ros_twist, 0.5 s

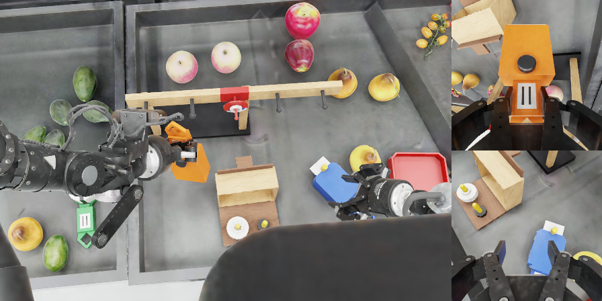R 319 -203 140, 30 47 -83, 86 -50 3, 63. L 410 137 214, 49 -30 -82, 20 95 -23, 39. Camera 101 48 1053, 33 0 -94, -1 -100 0

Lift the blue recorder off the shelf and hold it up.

right_twist: {linear: {x: -0.031, y: -0.077, z: -0.068}, angular: {x: 0.05, y: -0.01, z: -0.28}}
right_gripper: {position: 0.063}
left_twist: {linear: {x: 0.019, y: -0.016, z: -0.016}, angular: {x: 0.14, y: -0.25, z: -0.09}}
left_gripper: {position: 0.000}
